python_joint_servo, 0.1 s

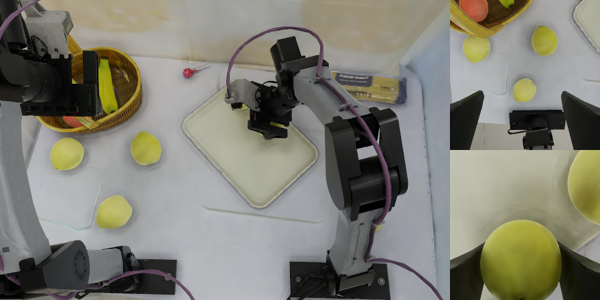R joints 15 117 81 -48 -28 -71, 363 -80 36, -2 48 -88, 100 -3 -4, 68. L joints 11 87 110 -87 6 11, 278 273 312, 45 -2 -89, -2 -100 1, 87. Camera -2 -22 885, 33 5 -94, 2 -100 -5
right.servo_j([0.269, 2.036, 1.418, -0.836, -0.486, -1.239])
right.gripper.move(0.068)
left.servo_j([0.194, 1.511, 1.914, -1.520, 0.100, 0.190])
left.gripper.move(0.087)

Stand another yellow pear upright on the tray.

right.servo_j([0.278, 2.049, 1.429, -0.820, -0.491, -1.247])
right.gripper.move(0.029)
